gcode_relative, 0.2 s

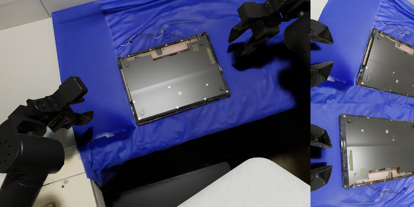R 516 -293 96, 2 41 -91, 100 -1 1, 38. L 442 205 136, 23 -40 -89, -94 -34 -9, 38. Camera 183 66 1020, 23 -7 -97, -28 -96 0

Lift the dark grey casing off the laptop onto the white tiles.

T1 G91 G1 X0.1 Y1.4 Z0.0 A0.2 B0.2 C0.5 S37.0
T2 G91 G1 X28.8 Y-41.9 Z-16.9 A3.7 B3.1 C-7.5 S37.1
